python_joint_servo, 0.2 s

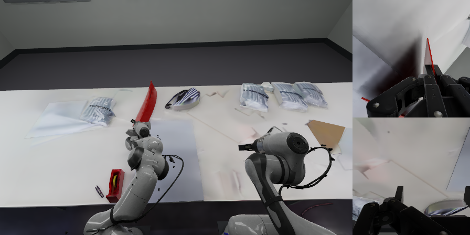R joints -4 -62 -7 -160 -3 126 -9, 351 -362 390, 46 -1 -89, 1 100 0, 89. L joints -34 71 39 -88 -40 191 43, 833 364 54, 73 38 -57, 22 67 71, 7. Camera -47 33 1131, 65 -2 -76, -5 -100 -2
right.servo_j([-0.069, -1.078, -0.125, -2.791, -0.054, 2.195, -0.151])
right.gripper.move(0.089)
left.servo_j([-0.586, 1.236, 0.686, -1.538, -0.705, 3.342, 0.754])
left.gripper.move(0.007)

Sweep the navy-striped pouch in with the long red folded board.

left.servo_j([-0.589, 1.234, 0.687, -1.547, -0.707, 3.347, 0.754])
left.gripper.move(0.000)
